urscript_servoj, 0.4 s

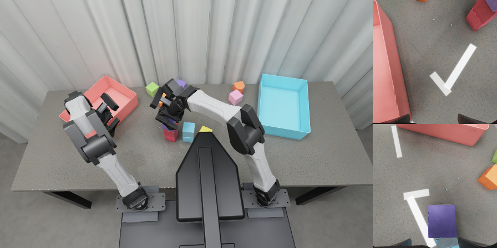R joints 44 124 105 -43 -14 -23, 337 113 191, 15 49 -86, 95 -32 -2, 74. L joints 33 110 81 -59 25 82, 315 417 173, 25 -33 -91, -76 -65 2, 74. Camera -179 47 1062, 50 1 -87, -3 -100 -2
servoj([0.7670, 2.1623, 1.8262, -0.7558, -0.2453, -0.4038]) # right
rq_move(1) # right
servoj([0.5714, 1.9169, 1.4094, -1.0240, 0.4282, 1.4245]) # left
rq_move(0) # left

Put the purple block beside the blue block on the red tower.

servoj([0.7641, 2.0098, 1.7442, -0.8092, -0.2514, -0.4143]) # right
rq_move(0) # right
